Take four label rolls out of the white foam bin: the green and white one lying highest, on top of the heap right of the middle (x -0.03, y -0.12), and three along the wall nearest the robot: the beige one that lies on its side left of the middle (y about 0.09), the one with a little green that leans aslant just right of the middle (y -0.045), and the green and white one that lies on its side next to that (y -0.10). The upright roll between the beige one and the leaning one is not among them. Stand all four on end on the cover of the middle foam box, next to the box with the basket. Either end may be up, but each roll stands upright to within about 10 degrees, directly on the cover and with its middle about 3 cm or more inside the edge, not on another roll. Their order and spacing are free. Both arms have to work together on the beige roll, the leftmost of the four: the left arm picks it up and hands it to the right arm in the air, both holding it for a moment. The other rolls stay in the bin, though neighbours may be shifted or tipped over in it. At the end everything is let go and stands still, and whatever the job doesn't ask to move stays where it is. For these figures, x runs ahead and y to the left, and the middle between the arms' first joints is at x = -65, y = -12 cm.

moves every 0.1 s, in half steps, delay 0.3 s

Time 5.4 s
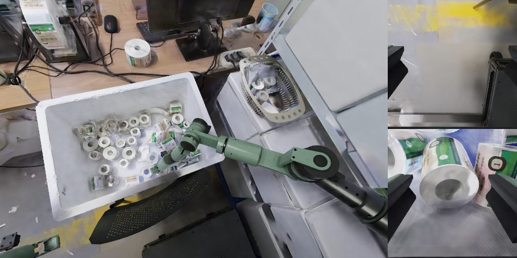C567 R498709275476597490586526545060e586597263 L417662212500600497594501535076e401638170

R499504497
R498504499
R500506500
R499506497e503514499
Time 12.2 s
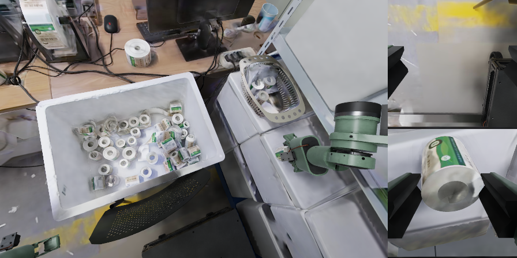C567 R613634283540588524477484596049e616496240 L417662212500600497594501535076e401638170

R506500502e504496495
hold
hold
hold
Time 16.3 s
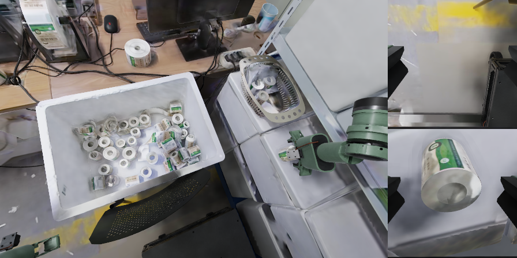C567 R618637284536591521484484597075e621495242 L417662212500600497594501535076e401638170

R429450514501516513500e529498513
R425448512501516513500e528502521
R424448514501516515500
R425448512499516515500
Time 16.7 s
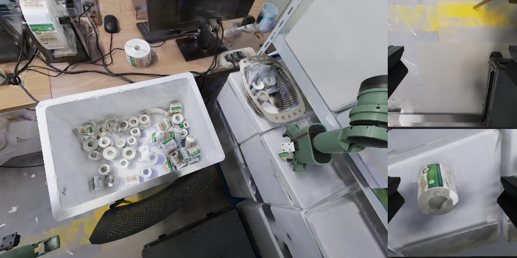C567 R605629286532593519492483598075e622494242 L417662212500600497594501535076e401638170

R425446512500516513500
R425448512501516513500e506514524
R457470507501510509500e512512526
R491494501
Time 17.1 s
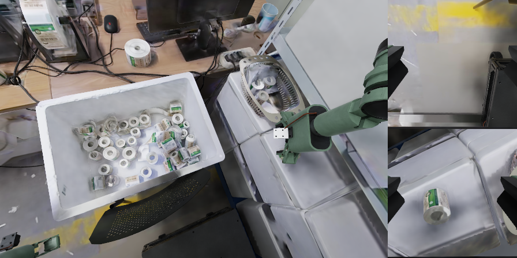C567 R589617289524596516506482598075e625494244 L417662212500600497594501535076e401638170

hold
hold
R490508505497496501500e493506508
R459530512496486505500e480524525
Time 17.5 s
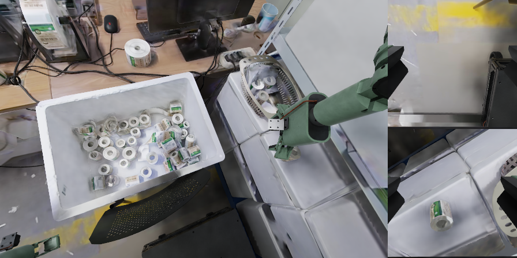C567 R581612290519597515512482598075e625496248 L417662212500600497594501535076e401638170

R422558524495476509500e462546544
R390588531493466512500e447570561
R368612534491460518500e439594571
R355634529490456522500e438614575
R350650525491456524500e438636575
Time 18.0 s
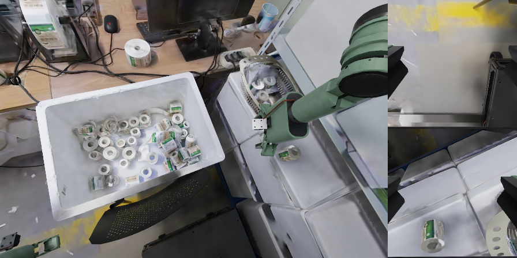C567 R569621294513598514499486599075e620503254 L417662212500600497594501535076e401638170

R354660518492458527500e444652569
R366662516494464528500e455660558
R385664510496468526500e464664544
R407656508499474525500e476656529
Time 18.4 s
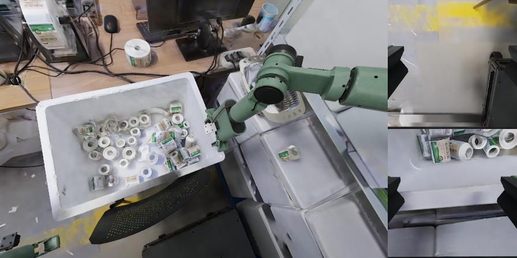C567 R537649301491599508467489594075e608529269 L417662212500600497594501535076e401638170

R433640507500482522500e487642518
R456618505503486516500e493620508
R473590505504492512500e497590501
R489554500502496507500e500552500
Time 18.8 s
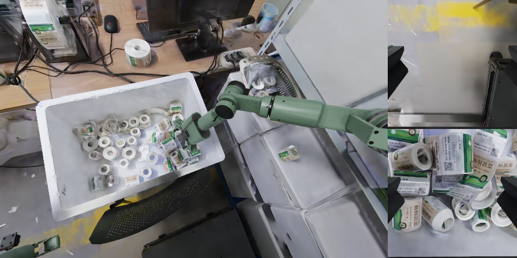C567 R513682304471596503449482584075e600561278 L417662212500600497594501535076e401638170

R498520499e498520499
hold
hold
hold
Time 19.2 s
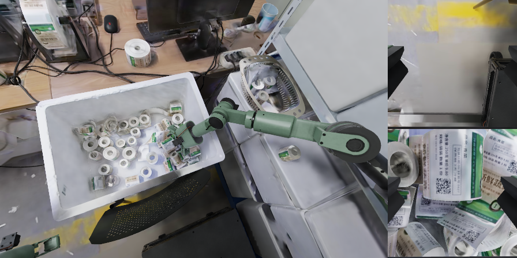C567 R508698304463593503445476580075e600578279 L417662212500600497594501535076e401638170

hold
R491512501e490516492
R477536500498502499500e474550478
R469556497498504499500e467572468
R478548492498504499500e475560471
R493522491e490524488
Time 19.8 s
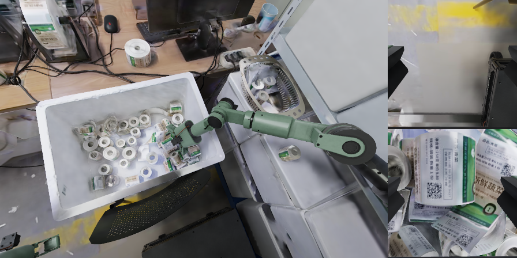C567 R506699306463593503446475580075e598580278 L417662212500600497594501535076e401638170

R500506496
hold
hold
hold
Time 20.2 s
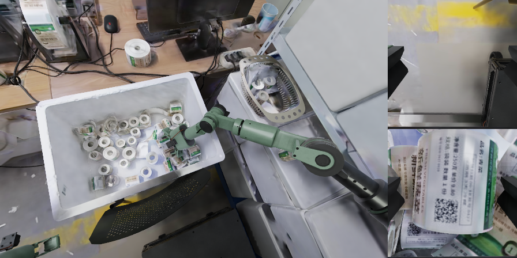C567 R502707304463593503447476582075e594590273 L417662212500600497594501535076e401638170

R501500498500500500473
R500500500500500500473
R500500500500500500481
R501502498500500500487
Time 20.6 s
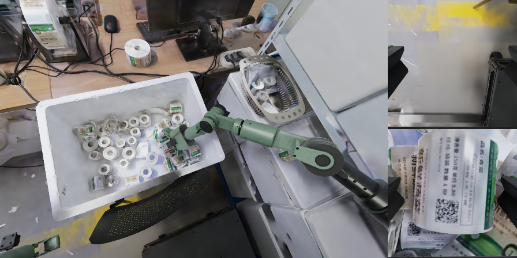C567 R502707304463593503447476581071e594590273 L417662212500600497594501535076e401638170

R500500500500500500487
R500500500500500500487
hold
hold
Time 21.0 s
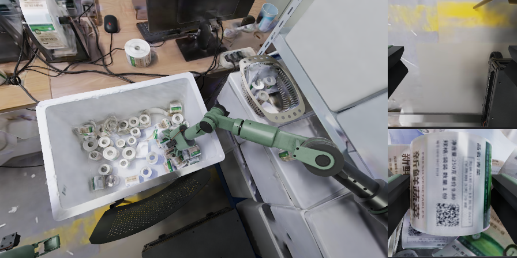C567 R502707304463593503447476581062e594590273 L417662212500600497594501535076e401638170

hold
hold
hold
R501490503
R499482504
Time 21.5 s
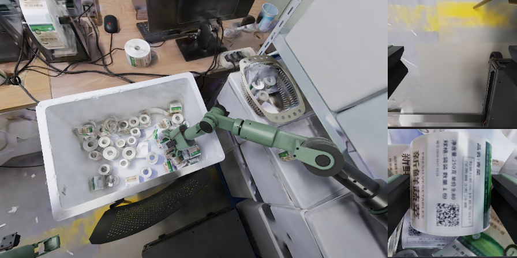C567 R502707304463593503447476581062e594590273 L417662212500600497594501535076e401638170

R502458507
R505436508
R516414508500504496490
R525398507501506492490
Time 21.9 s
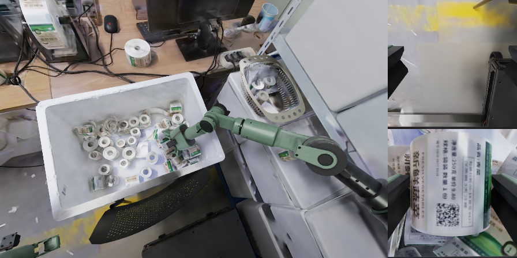C567 R503705304464593502446477581062e594586274 L417662212500600497594501535076e401638170

R535396498503506486490
R545400487504508482490
R553406477504510482490
R556410470503510482490
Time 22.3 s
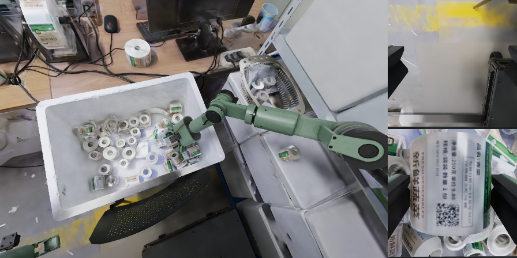C567 R507686305468595504449480583062e597569276 L417662212500600497594501535076e401638170

R559414467503508482490
R562418461503508482490
R563422457503510482490
R563424457503510482490
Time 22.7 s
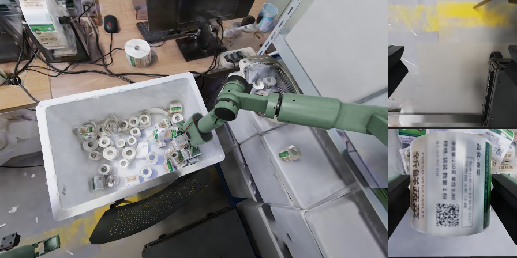C567 R519667299482598507453485587062e598546272 L417662212500600497594501535076e401638170

R567428453503508480490
R567428453503510480490
R566430450503510482490
R566430450503510482490
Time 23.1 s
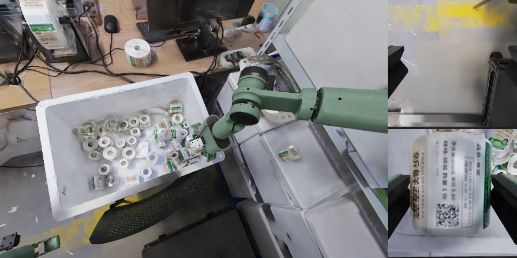C567 R534651290497599510458490590062e600528264 L417662212500600497594501535076e401638170

R569432447503510482490e521450467
R568432449503510482490e524456471
R568434449503508482490
R572436446501510481490
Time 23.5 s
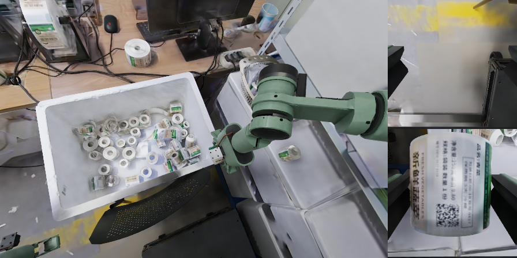C567 R549636279513599511464494593062e603514254 L417662212500600497594501535076e401638170

R570436445503510482490
R569438447503510482490
R537464469502506490490e514486492
R507490494e507502511
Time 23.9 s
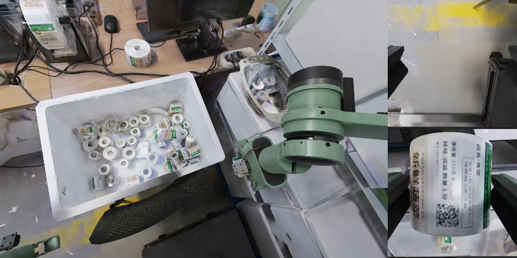C567 R564622267528595511471497596062e607505247 L417662212500600497594501535076e401638170

hold
hold
hold
R522518500502500490490e487512506
